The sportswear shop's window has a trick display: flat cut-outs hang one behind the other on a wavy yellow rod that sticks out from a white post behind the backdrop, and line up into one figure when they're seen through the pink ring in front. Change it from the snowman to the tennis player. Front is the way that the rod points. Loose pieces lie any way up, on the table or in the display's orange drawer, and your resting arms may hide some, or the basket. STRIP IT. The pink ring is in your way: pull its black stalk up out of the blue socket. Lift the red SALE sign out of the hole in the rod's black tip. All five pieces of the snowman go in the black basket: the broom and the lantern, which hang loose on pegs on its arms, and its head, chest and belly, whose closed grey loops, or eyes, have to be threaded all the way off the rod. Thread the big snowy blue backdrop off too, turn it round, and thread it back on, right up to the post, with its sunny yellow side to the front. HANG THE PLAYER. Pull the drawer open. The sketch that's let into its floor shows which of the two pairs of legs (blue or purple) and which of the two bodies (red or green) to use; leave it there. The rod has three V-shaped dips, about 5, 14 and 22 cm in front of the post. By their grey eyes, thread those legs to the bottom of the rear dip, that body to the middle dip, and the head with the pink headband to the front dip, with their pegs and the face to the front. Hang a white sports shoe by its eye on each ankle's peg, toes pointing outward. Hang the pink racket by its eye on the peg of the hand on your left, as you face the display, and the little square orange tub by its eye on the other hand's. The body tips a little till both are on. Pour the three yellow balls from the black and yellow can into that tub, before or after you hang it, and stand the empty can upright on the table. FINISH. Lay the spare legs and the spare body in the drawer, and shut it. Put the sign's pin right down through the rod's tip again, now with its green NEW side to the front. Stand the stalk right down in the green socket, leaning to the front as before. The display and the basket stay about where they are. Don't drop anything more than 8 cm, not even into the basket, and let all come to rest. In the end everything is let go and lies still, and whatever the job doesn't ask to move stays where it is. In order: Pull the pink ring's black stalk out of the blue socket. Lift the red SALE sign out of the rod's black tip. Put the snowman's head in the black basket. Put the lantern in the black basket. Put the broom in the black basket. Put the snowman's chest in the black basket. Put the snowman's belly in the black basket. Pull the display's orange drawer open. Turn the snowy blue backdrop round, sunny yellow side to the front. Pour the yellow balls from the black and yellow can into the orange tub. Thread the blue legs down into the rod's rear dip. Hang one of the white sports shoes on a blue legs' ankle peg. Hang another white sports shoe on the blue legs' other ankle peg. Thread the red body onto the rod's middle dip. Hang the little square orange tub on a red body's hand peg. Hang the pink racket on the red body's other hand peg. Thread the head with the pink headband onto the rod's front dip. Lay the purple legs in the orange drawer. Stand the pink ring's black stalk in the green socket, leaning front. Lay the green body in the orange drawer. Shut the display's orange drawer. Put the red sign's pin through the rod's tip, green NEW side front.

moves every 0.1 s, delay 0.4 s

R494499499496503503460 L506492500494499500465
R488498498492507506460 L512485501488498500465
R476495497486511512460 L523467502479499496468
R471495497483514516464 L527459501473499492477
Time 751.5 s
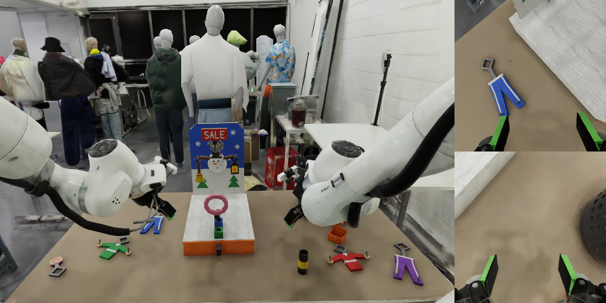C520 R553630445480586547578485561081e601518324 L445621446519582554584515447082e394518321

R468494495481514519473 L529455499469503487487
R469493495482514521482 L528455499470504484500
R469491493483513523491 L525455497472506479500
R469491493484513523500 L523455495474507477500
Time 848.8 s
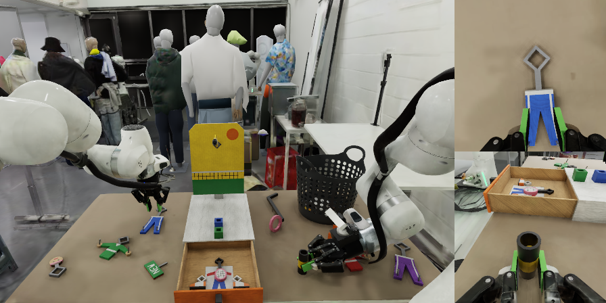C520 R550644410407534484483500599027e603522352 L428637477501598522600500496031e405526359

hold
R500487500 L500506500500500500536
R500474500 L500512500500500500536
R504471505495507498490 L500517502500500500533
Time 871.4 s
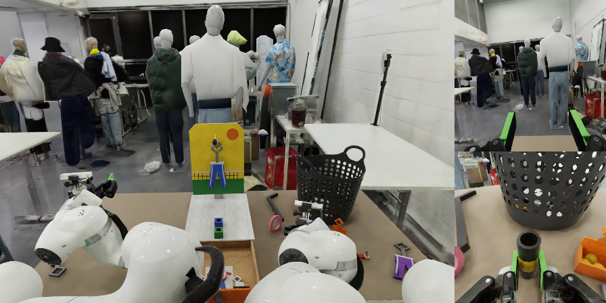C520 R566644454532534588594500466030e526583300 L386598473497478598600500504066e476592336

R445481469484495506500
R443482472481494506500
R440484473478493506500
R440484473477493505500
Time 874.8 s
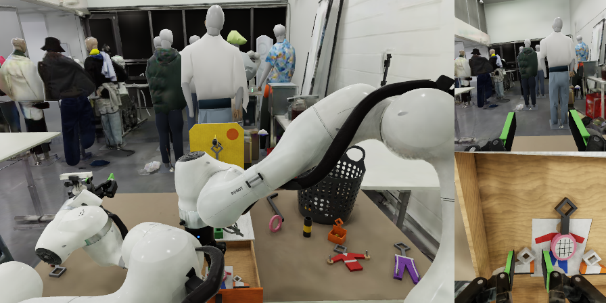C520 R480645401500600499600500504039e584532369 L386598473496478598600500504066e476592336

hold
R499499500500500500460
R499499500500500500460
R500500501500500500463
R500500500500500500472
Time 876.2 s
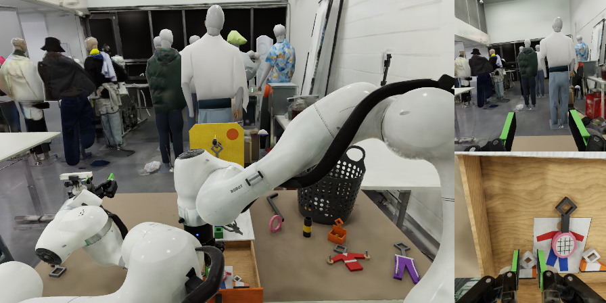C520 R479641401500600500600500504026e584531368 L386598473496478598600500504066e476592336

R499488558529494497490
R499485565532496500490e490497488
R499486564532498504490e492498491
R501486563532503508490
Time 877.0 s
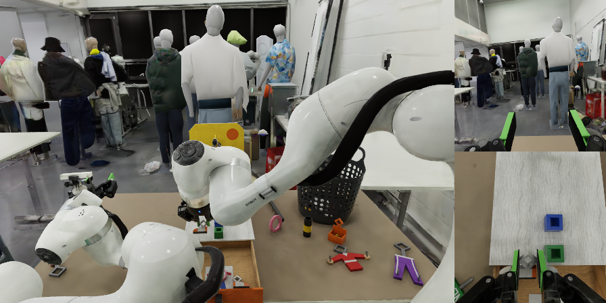C520 R479623438497581558600501504026e581526357 L386598473496478598600500504066e476592336

R505490536532491498490
R504492522531499496490
R504494515529508496490
R499498505522510498490
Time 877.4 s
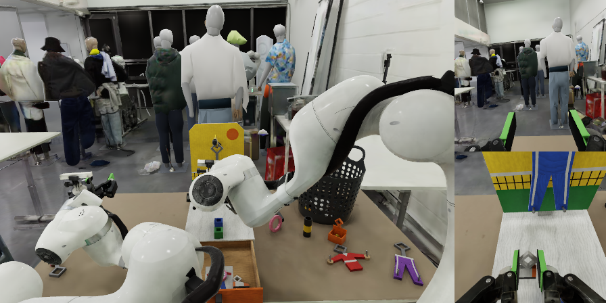C520 R480617459489553584599510507026e580528360 L386598473496478598600500504066e476592336

R499499503514508499490
R503497506506504499490
R500497502
hold
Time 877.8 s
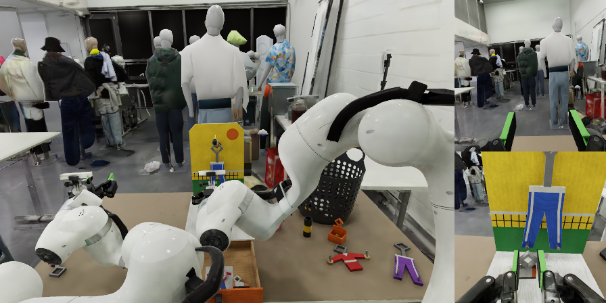C520 R482614470491508599600500509026e574533366 L386598473496478598600500504066e476592336

hold
hold
hold
hold
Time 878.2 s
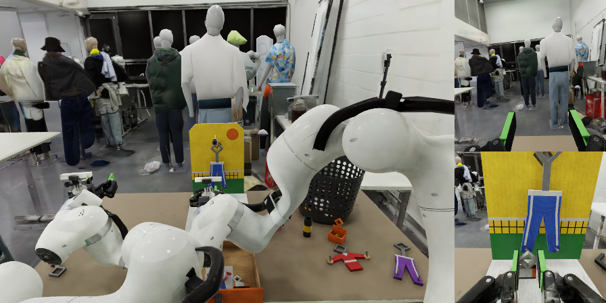C520 R482613471496499600600499504026e570537370 L386598473496478598600500504066e476592336

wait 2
R500501505
R499501511499501500490
R498501514
R497502514498500500490
R498502511
R499501510
R499502509
R499504508
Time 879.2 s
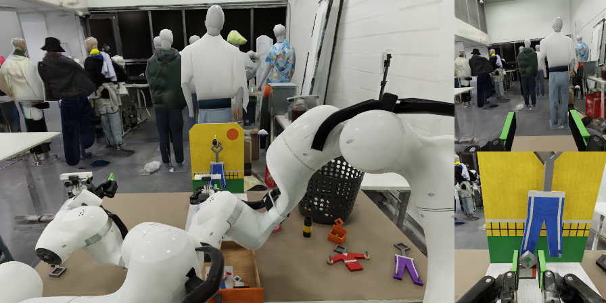C520 R482613475497500600600499503026e570538371 L386598473496478598600500504066e476592336

R499504505
R500505503
R503504500
R507502500
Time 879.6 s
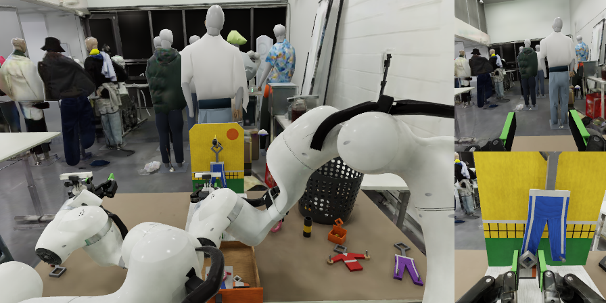C520 R482614479497501600600499503026e570540372 L386598473496478598600500504066e476592336

R506500500
R502500500
hold
hold
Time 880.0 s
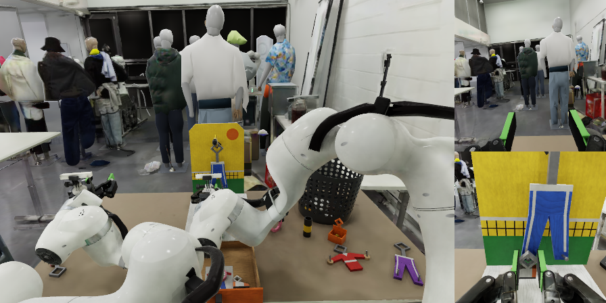C520 R483616480497501600600499503026e570540373 L386598473496478598600500504066e476592336

hold
R499500500500500501514 L504498499502503493471
R500500500500500501514 L508495497504505486471
R500500500500500500514 L512492493507508478474
R500501500500500500508 L515490489508510473483
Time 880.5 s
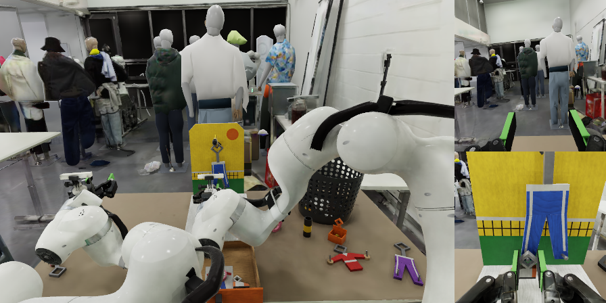C520 R484615480497501600600499503026e570540373 L386598473496478598600500504066e476591336

R500500488 L517490488509510471493
R501500476 L517490488509510470500e496479485
R512501469498500498500 L517490489509509469500e496481484
R522503471496499496500 L517492489509510470500
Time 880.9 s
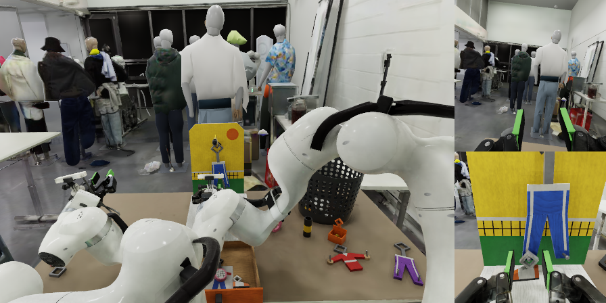C520 R484616480497501600600499503040e570539373 L390595472499471596597476494041e475586334

R543507477488500492500 L516492489508509470500
R557510479482501489500 L515491489508509470500
R565509475476506489500 L515492488508508469500
R563508470474510490500 L517493488508508469500
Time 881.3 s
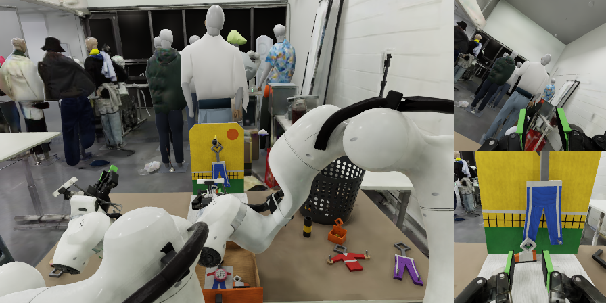C520 R486616471496503600600497504040e572536368 L397591468497459591575438475037e473576329

R560510466472511492500 L517494488508508469500e486477481
R561510466472510494500 L516493488508508469500e486479482
R563511466472508496500 L515495488508507469500
R560511465473506497500 L516496488508507469500
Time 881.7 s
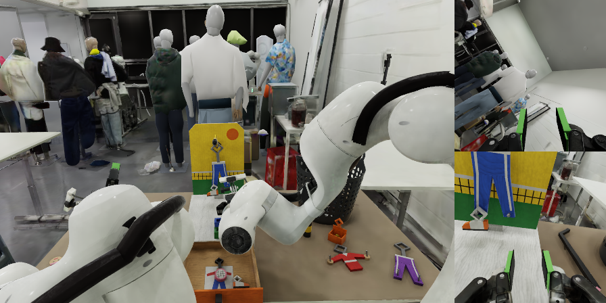C520 R509621462504530595599483502040e582524352 L404588463488451586536417458037e468564322

R559511464474503499500 L516497489508506469500
R559511465475501501500 L516498488508507469500
R558511464477500504500 L516499487508507469500
R556511463478499506500 L516499486508506469500
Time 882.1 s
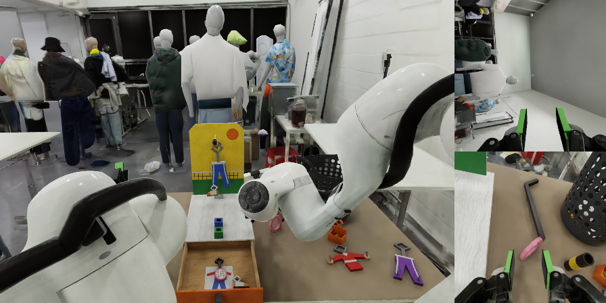C520 R535626449520563575596473498040e589519333 L411586459475449582490417445037e463555315

R555511461479498508500 L516501487508505469500
R555511461479498510500 L517502487508505468500e482487489
R551509463482498513500 L517503487508505469500e483489488
R546508465484497514500 L518504486507505469500
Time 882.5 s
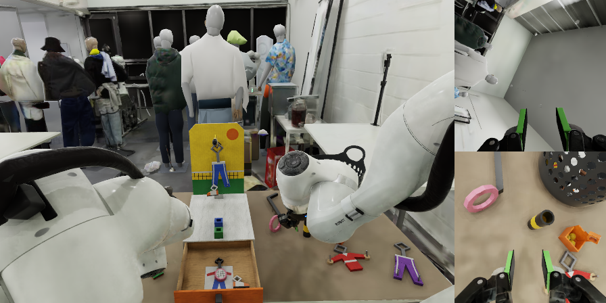C520 R557630437521583552596473504040e595518318 L418585455462452579454435439037e455546311

R532506474489497511500 L517506486507504468500
R520504483493498508500 L516507486506503468500
R506501494498499504500 L518508486506502468500
R501501497 L519509485507501468500
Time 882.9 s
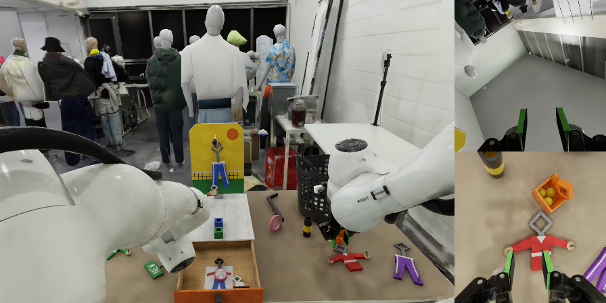C520 R580635422510596526598487512040e609520306 L425585450449462577426473438037e448541306

R498499499 L519510485506500468500e484492493
L518511485505500468500e484493493
L520513484505499467500
L520513484504498467500
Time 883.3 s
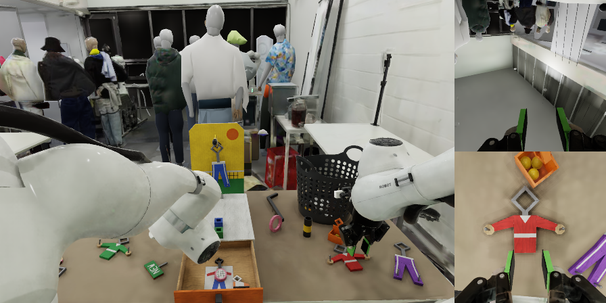C520 R591637415498599515599499516040e616523301 L435589444439482577421523443037e439534303

L521515485503497468500
L520516485502496468500
L521518482501494468500
Re506500502 L523518483500493468500
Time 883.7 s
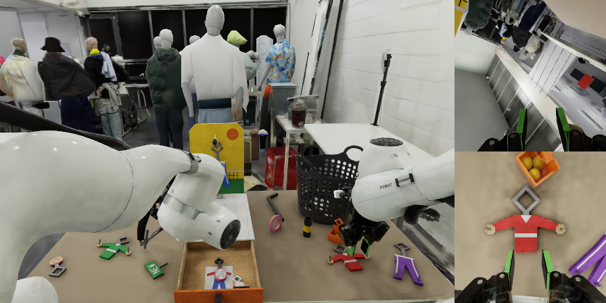C520 R591637415498599515599499516040e616523300 L443593438435502576439559447037e434532301

Re506500502 L524519483499492468500
L524521482498491469500
L524521481496489470500
L526522481495487470500
